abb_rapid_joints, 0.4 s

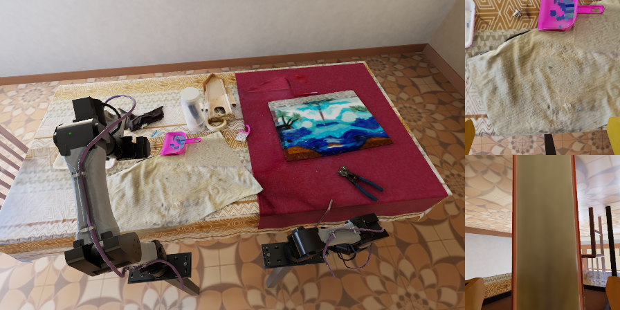R joints -79 205 125 -55 -36 31, 135 -421 -362, 47 67 -57, -82 58 0, 85. L joints 12 77 99 -84 7 10, 275 264 319, 47 -3 -88, -2 -100 2, 93. Camera -180 -26 912, 56 -3 -82, -9 -100 -3
T_ROB_R: MoveAbsJ [-78.7,205.2,125.1,-54.8,-36.2,30.7], vmax, fine, tool0;
T_ROB_R: g_MoveTo 84.9;
T_ROB_L: MoveAbsJ [11.7,77.3,98.7,-84.0,7.0,10.2], vmax, fine, tool0;
T_ROB_L: g_MoveTo 93.0;

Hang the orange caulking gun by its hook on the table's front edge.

T_ROB_R: MoveAbsJ [-84.4,204.9,134.0,-67.1,-31.2,24.5], vmax, fine, tool0;
T_ROB_R: g_MoveTo 85.3;
